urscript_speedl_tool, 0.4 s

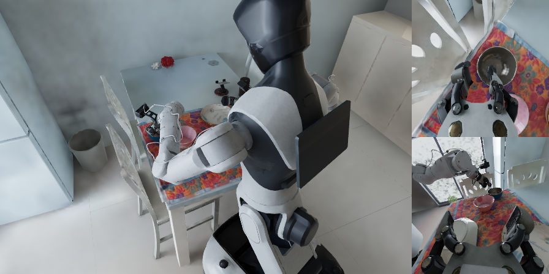R 100 848 1123, -95 -6 -32, -32 20 92, 119. L -286 942 1039, -54 74 39, 50 -8 86, 36. Camera 1054, 0 69 72, 100 0 0

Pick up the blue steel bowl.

speedl(in_tool([0.002, -0.022, -0.029, 0.03, 0.04, -0.04]), a=5) # right
rq_move(0) # right
speedl(in_tool([0.000, -0.001, 0.000, 0.00, 0.00, 0.00]), a=5) # left
rq_move(182) # left
